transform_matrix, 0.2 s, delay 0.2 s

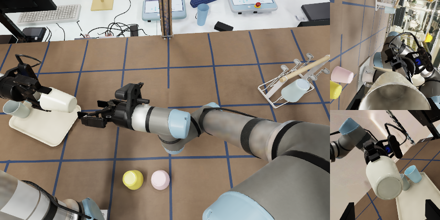R 426 246 291, 26 96 -13, 72 -28 -64, 88. L 464 365 289, -26 -96 -13, 22 -19 96, 77. Camera 181 -22 795, 42 4 -91, -2 -100 -5
right matrix: 0.647 0.716 0.262 0.426 -0.075 -0.282 0.956 0.246 0.759 -0.638 -0.128 0.291; gripper: 0.088
left matrix: 0.941 0.216 -0.260 0.464 -0.222 -0.187 -0.957 0.365 -0.255 0.958 -0.128 0.289; gripper: 0.077

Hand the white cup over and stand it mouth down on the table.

right matrix: 0.623 0.738 0.260 0.442 -0.169 -0.197 0.966 0.254 0.763 -0.646 0.002 0.307
left matrix: 0.934 0.247 -0.258 0.462 -0.250 -0.064 -0.966 0.342 -0.255 0.967 0.002 0.307; gripper: 0.037
